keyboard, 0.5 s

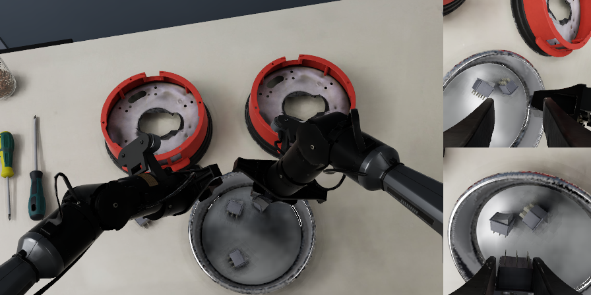R 44 746 260, -36 93 1, 90 35 -24, 28. L -57 682 255, 53 72 44, 74 -65 17, 40. Camera 852, -4 90 43, 100 4 0

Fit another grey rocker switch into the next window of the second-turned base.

R> a48 r7 w34 i2 q5 j18 x28 L> d5 f7 w5
